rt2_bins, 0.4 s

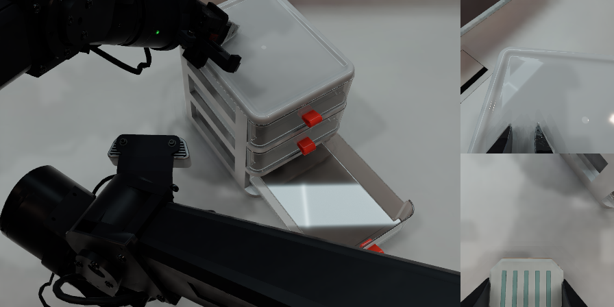R 331 60 60, 55 -9 -83, -9 -99 4, 54. L 529 -9 168, 52 -62 -58, -77 -64 0, 13. Camera 71 -3 601, 55 -2 -83, -3 -100 0

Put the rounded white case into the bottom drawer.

0 135 47 141 129 129 194 218 128 128 128 128 127 128 218
